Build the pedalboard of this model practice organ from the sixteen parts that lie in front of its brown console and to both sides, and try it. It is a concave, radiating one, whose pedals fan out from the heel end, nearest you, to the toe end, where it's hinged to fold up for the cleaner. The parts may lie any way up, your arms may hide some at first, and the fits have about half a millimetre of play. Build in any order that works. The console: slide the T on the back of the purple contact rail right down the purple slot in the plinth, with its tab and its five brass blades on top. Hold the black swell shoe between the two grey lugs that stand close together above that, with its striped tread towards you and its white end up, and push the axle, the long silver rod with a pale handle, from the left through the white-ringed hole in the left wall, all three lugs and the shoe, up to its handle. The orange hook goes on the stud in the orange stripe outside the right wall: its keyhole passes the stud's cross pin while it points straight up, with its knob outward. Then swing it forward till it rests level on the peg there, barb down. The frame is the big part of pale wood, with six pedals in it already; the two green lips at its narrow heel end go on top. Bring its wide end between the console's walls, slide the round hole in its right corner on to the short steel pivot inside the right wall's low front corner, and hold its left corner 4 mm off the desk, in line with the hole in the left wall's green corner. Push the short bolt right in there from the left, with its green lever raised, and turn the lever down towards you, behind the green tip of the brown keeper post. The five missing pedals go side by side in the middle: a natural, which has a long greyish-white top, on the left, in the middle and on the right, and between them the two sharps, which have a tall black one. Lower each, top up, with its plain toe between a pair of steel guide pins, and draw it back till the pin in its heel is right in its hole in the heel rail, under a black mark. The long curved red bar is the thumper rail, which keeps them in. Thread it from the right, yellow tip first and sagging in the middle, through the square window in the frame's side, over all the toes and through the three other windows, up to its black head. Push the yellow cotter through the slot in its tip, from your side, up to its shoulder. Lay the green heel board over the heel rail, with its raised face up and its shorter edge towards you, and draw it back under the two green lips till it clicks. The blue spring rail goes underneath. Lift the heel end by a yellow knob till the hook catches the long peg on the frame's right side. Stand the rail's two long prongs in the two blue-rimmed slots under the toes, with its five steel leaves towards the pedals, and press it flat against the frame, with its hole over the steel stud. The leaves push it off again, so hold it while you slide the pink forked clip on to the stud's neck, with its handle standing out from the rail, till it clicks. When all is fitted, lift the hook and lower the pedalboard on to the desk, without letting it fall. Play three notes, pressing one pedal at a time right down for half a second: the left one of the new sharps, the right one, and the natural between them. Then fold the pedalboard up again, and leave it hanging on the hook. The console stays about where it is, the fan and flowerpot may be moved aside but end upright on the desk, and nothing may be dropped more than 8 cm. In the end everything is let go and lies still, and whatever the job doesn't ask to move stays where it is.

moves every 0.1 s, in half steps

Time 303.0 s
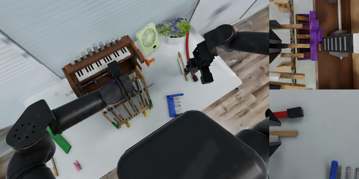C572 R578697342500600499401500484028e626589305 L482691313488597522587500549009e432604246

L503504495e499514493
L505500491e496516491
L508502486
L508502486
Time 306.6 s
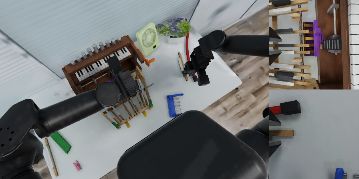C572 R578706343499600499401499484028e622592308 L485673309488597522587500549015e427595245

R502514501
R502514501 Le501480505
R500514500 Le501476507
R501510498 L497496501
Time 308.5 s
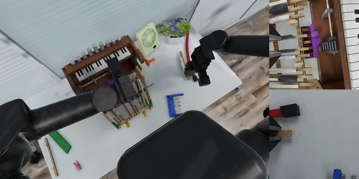C572 R579703342501600499401501483012e623591307 L481669306484595528592504539025e423588243

R469434485497492505490 L460462477510522515500
R469444485498490503490 L468470479507518511500
R464454479498488503490 L462466474508522514500e476446473
R454456472496486507490 L456460468511528518500e472438464
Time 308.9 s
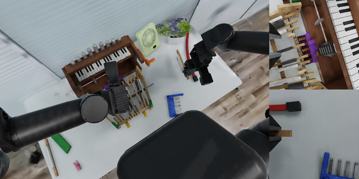C572 R574693338500600497403499478012e626588306 L475663301482592535596509526027e418581238

R451458465494484506490 L449456464512530523500
R451462465495484504490 L452460463513530521500
R447466463494482506490 L455464458511532520500
R446468462494482506490 L455466458511530520500
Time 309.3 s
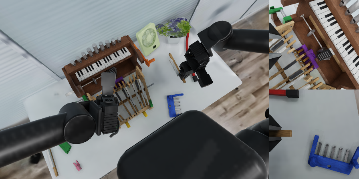C572 R564686330496600492406494467012e625587307 L466655293478585548597523504027e412571227

R446470462494482506490 L458468457512530519500
R444472461494482506490 L459472456512530519500
R446472462494482506490 L460476457511530520500
R447474460494480506490 L465480457510530519500
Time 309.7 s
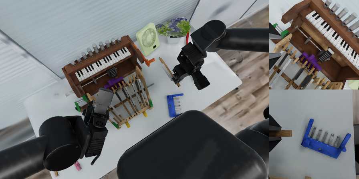C572 R552680321494599487412488455012e621588310 L458649283480576562590539481027e406567210

R447476460494480506490e478514515 L466484458511530518500
R446476458494480506490e475516516 L468486459512528519500
R446480453493482505490 L472490461511528520500
R445480455493482505490 L476494461510528519500
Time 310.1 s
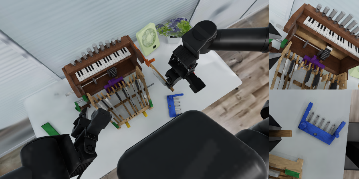C572 R542676313493598481419483444012e615590314 L452647276486567573577554465027e403570191

R446480458494480506490 L478498462511528518500e500550383
R446480458494480506490 L481502464512528519500e512566366
R446480458494480506490 L486510464512526516500
R446480458494480506490 L491516463508526514500
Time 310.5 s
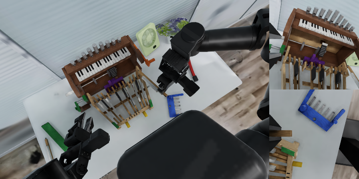C572 R531672304492597476427477435012e607591318 L449646271494559581560567456027e406581167

R446482458494480506490 L494520467509528517500e583588338
R446482458494480506490 L497524464510532522500e593566348
R446484458494480506490 L503538458510538527500e583538379
R445484459494482506490e446520513 L504554456508540530500e565512410
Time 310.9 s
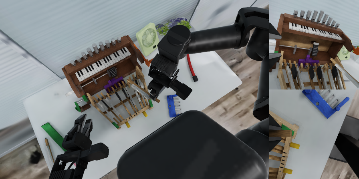C572 R520669295492595470438472427012e596593322 L451647269506549587540579453027e416590148

R446484458493482505490e443522511 L509566459505538528500e531496458
R445488455493480505490 L509564473503528520500
R447490456494480506490 L518548497507530520500
R447488456493482505490 L525550505508530518500
